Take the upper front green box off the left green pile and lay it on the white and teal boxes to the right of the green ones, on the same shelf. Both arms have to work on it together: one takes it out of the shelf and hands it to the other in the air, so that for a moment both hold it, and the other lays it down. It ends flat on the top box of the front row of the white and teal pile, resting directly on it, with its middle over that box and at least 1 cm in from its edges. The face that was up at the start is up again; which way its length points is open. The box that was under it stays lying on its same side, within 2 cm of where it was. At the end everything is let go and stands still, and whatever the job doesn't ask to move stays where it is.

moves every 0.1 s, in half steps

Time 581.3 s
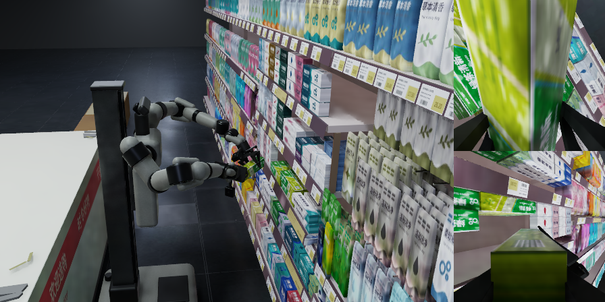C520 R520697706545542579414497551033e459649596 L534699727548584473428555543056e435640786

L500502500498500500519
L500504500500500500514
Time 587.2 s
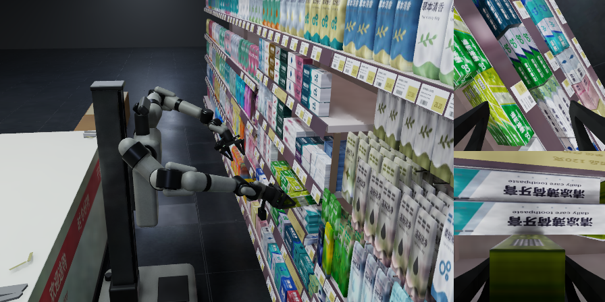C520 R565699641587542527470500596058e449651588 L514691743548583472429555543076e410626788

R465500486502500500510
R440494476502500498507
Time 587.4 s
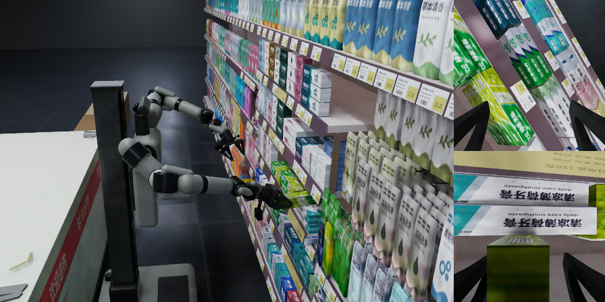C520 R560699641586543528469500595065e445655585 L514691743548583472429555543076e410626788

R426488467500502498505e406586462
R422488464502504498505
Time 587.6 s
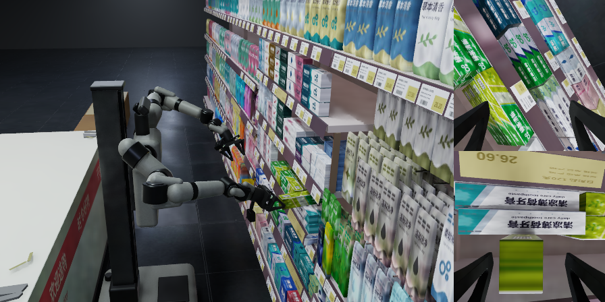C520 R554699639585544528468501595068e439661582 L514691743548583472429555543076e410626788

R428482465504504497500
R447486471504504497500
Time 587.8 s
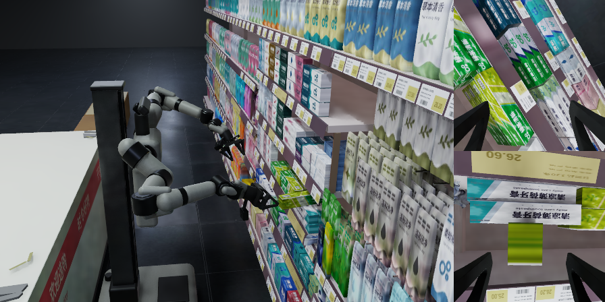C520 R546695635587541527470501595070e428671581 L514691743548583472429555543076e410626788

R458504479
R477508489
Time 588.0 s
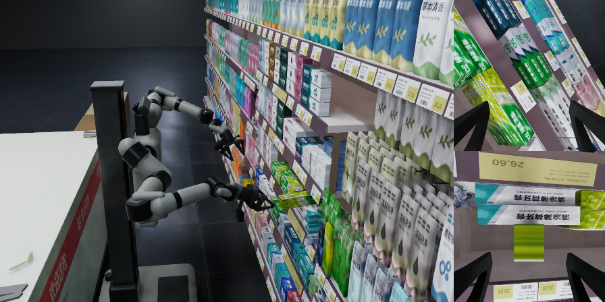C520 R543696634587542526471500596070e424675581 L514691742548583472429555543076e410626788

R493500495
hold
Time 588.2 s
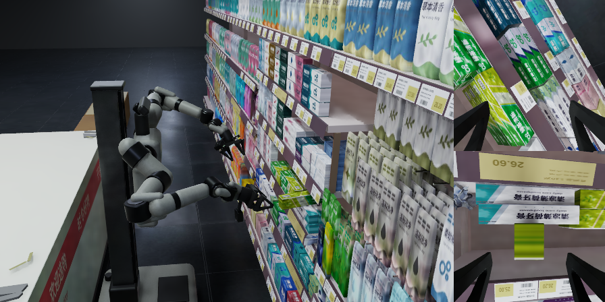C520 R542696634587542527471500596070e423676582 L514691742548583472429555543076e410626788

hold
hold
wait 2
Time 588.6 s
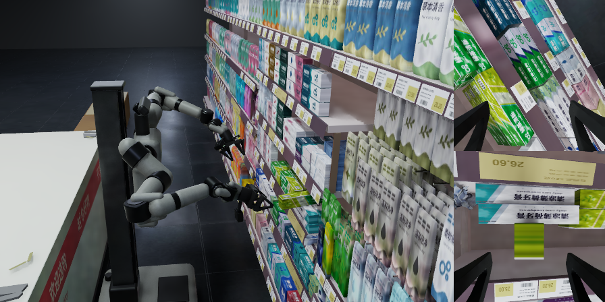C520 R542696634587542527471500596070e423676582 L514691742548583472429555543076e410626788

hold
hold
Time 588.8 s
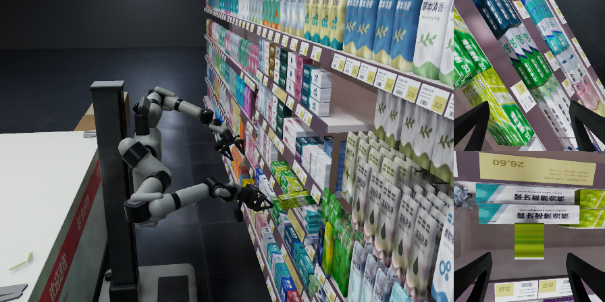C520 R542696634587542527471500596070e423676582 L514691742548583472429555543076e410626788

hold
hold
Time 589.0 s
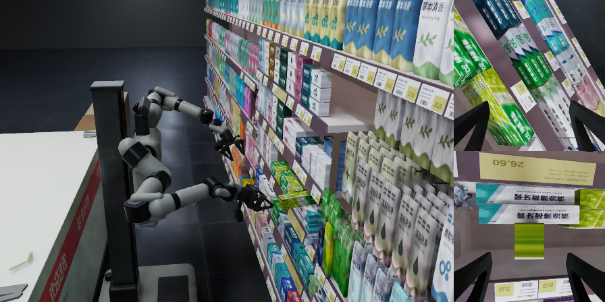C520 R542696634587542527471500596070e423676582 L514691742548583472429555543076e410626788

hold
hold
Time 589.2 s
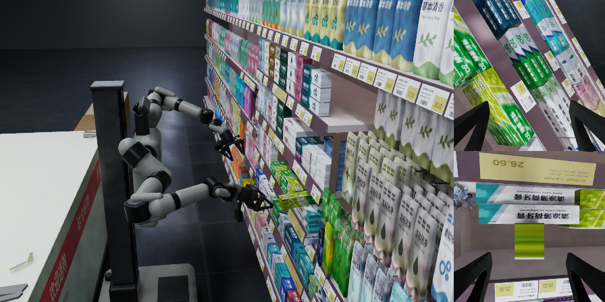C520 R542696634587542527471500596070e423676582 L514691742548583472429555543076e410626788

hold
hold
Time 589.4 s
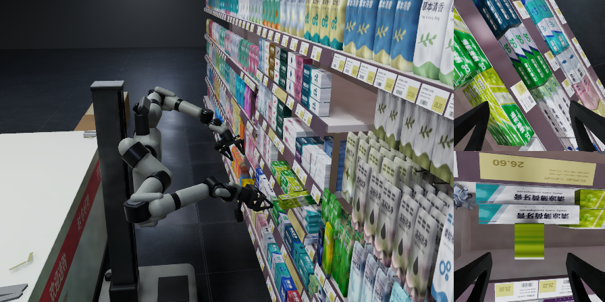C520 R542696634587542527471500596070e423676582 L514691742548583472429555543076e410626788

hold
hold
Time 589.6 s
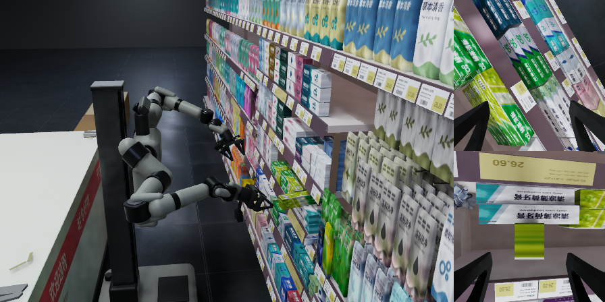C520 R542696634587542527471500596070e423676582 L514691742548583472429555543076e410626788

done
